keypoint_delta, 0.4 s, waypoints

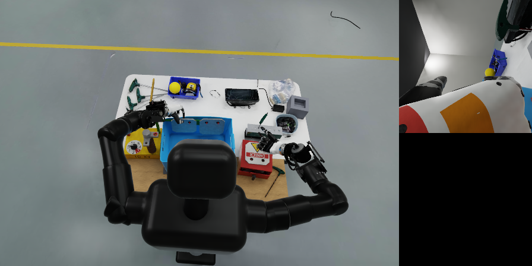R 323 1051 621, -38 -7 92, 2 100 8, 52, tips -41 118 187, -41 187 202, -47 126 145, -65 132 133, -87 137 128. L -67 1067 690, 62 76 -20, 16 13 98, 14, tips 36 112 196, 39 163 208, 41 119 149, 61 124 139, 84 127 136. Camera 1284, 1 87 50, 100 -2 0

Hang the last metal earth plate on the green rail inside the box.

R497512466473498503503574487t500489501i504512497 L487461504500502506498500493t500501500
